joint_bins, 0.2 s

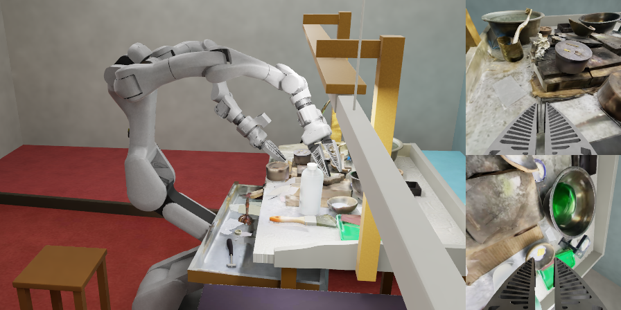R joints 26 -2 -130 -60 52 -71 36, 717 -222 326, 42 -45 -79, 79 -25 56, 35. L joints -30 67 154 -138 -98 -9 47, 546 162 216, 75 -18 -64, -23 -97 0, 12. Camera 515 -1769 938, -9 94 -34, 100 9 0

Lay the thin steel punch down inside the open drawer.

128 128 128 128 128 128 128 77 129 127 127 128 127 127 130 0
